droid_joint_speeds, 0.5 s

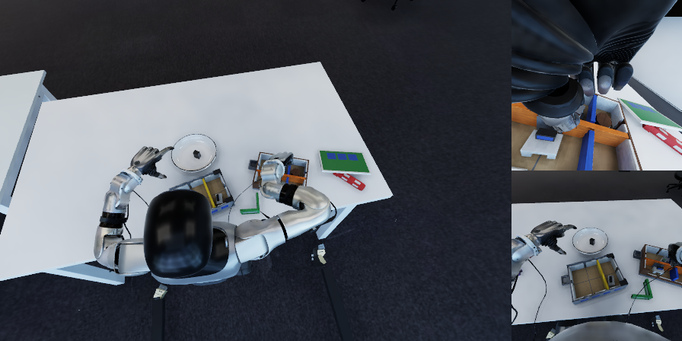R joints -49 -84 72 -37 -40 70 55, 278 -269 78, -11 -25 -96, -94 34 2, 20, tips -11 -80 132, -11 -113 130, 0 -81 80, 14 -82 76, 29 -85 72. L joints -13 43 -4 -9 31 -16 -27, 341 127 120, 29 -43 -85, 80 -37 46, 84, tips -17 39 136, -20 146 128, 0 80 79, 14 84 74, 31 84 74. Camera -142 -125 831, 50 -6 -87, -14 -99 0

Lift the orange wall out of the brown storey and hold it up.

[0.27, -0.11, -0.19, 0.03, 0.27, -0.11, -0.39, 0.81, 0.000, 0.000, 0.000, 0.000, 0.000, 0.000, 0.000, 0.000, 0.000, 0.000, 0.000, 0.000, 0.000, 0.000, 0.000, 0.00, 0.00, 0.00, 0.00, 0.00, 0.00, 0.00, 0.02, 0.000, 0.000, 0.000, 0.000, 0.000, 0.000, 0.000, 0.000, 0.000, 0.000, 0.000, 0.000, 0.000, 0.000, 0.000]
